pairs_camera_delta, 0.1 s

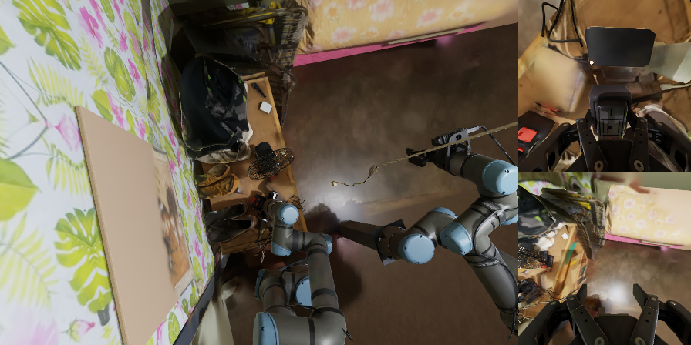R 537 -89 1003, -17 -36 92, 94 -35 4, 88. L 21 149 1378, -27 1 96, -38 92 -12, 68. Camera 1419, 0 -10 -99

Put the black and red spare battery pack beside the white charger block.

L: position x=+0 y=-1 z=-1 grip=-41
